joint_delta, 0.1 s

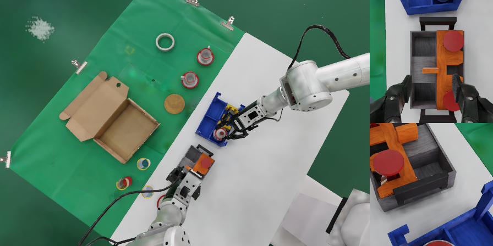R joints 36 46 -147 99 55 -45 62, 310 -75 89, 21 46 -86, 91 -42 0, 41. L joints -63 -48 150 -89 -79 73 -31, 343 144 162, 0 -35 -94, -100 1 0, 53. Camera 402 84 886, 8 -13 -99, -83 -55 0

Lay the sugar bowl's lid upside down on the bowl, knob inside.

R499496498495497501499494 L500500500500500500500502
